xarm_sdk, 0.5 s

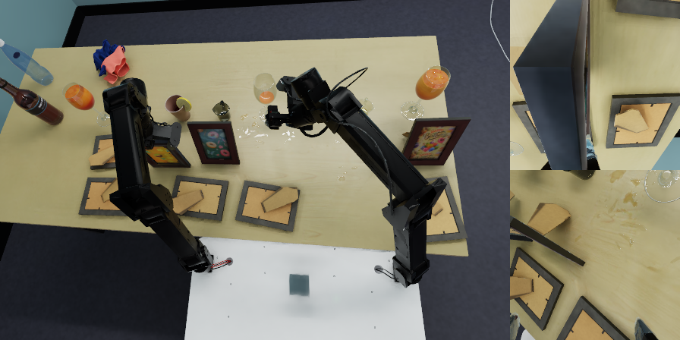R 377 61 222, 21 62 -76, 25 -78 -57, 68. L 339 467 179, -4 31 -95, -100 0 5, 13. Camera -14 11 943, 33 14 -93, 5 -99 -13
right.set_servo_cartesian([377.2, 61.1, 221.8, -142.8, -18.6, 4.4])
right.set_gripper_position(662)
left.set_servo_cartesian([339.2, 466.8, 179.1, 177.3, 18.0, -90.7])
left.set_gripper_position(126)

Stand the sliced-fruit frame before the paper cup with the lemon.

right.set_servo_cartesian([377.2, 61.1, 221.7, -142.9, -18.5, 4.5])
right.set_gripper_position(665)
left.set_servo_cartesian([339.0, 459.0, 176.2, 177.0, 15.4, -90.9])
left.set_gripper_position(500)
